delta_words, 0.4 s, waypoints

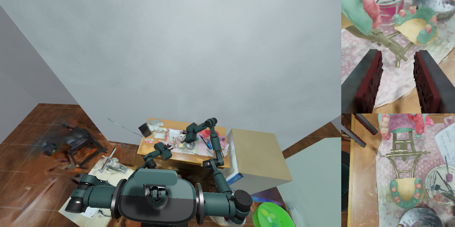R 102 991 544, -57 82 6, 20 6 98, 81. L 3 1094 501, 64 56 53, 63 0 -77, 20. Camera 1177, 0 78 63, 100 0 0

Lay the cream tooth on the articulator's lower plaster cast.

R right 161 up 8 near 68 tipaway 4 ccw 1 tipleft 5 close 2 L close 1
